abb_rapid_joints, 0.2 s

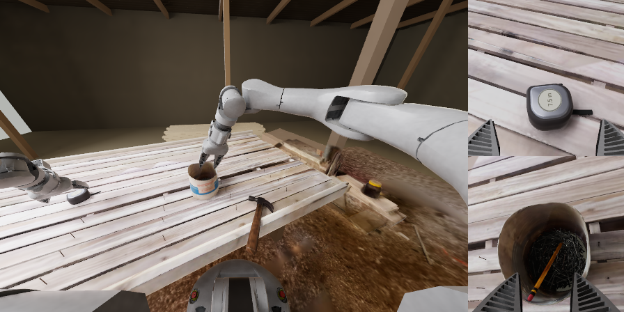R joints 26 -19 -89 -84 161 -36 -62, 416 147 318, 29 36 -89, 32 -91 -26, 59. L joints 69 67 -25 -71 -83 59 32, 351 812 206, 48 47 -74, 70 -71 0, 119. Base. Camera -116 24 663, 88 0 -48, -1 -100 0
T_ROB_R: MoveAbsJ [26.3,-19.3,-88.8,-84.4,160.9,-36.2,-61.5], vmax, fine, tool0;
T_ROB_R: g_MoveTo 58.8;
T_ROB_L: MoveAbsJ [68.6,67.4,-24.6,-70.6,-82.8,59.1,31.8], vmax, fine, tool0;
T_ROB_L: g_MoveTo 118.9;
Set_base [0.0,0.0,0.0];

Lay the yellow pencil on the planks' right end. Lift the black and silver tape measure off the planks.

T_ROB_R: MoveAbsJ [26.1,-18.7,-89.0,-83.5,162.0,-34.4,-62.0], vmax, fine, tool0;
T_ROB_R: g_MoveTo 21.6;
T_ROB_L: MoveAbsJ [66.6,67.3,-21.8,-69.3,-82.6,58.3,31.7], vmax, fine, tool0;
T_ROB_L: g_MoveTo 118.8;
Set_base [-0.1,-0.1,0.0];
